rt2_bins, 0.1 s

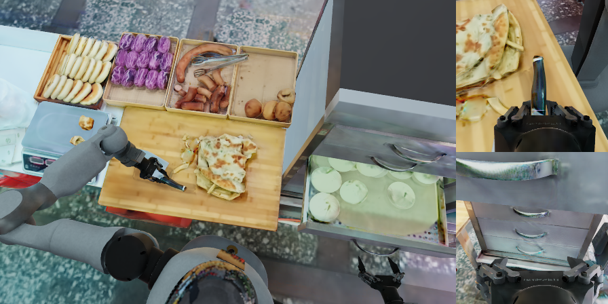R 305 -459 165, 75 31 -58, 39 -92 1, 102. L 252 367 105, -2 -53 -85, -100 2 1, 28. Camera 95 13 1254, 31 14 -94, 42 -91 0

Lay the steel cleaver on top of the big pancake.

0 128 128 128 128 128 128 0 129 128 130 128 128 128 255
